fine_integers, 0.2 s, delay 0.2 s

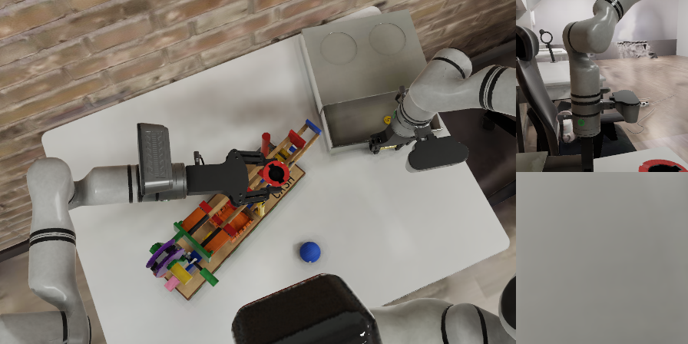R 316 -349 22, 1 -1 -100, 22 98 -1, 39. L 302 -73 227, -27 -93 -24, -96 28 -2, 39. Camera 116 27 990, 25 -11 -96, -39 -92 0
31610,-34856,2214,3447,31086,-196,3892,30188,-7309,22662,11333,-15364,9150,3870

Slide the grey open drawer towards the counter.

31429,-34962,2169,3471,31096,-207,5422,30210,-7306,22690,11328,-15373,9142,0
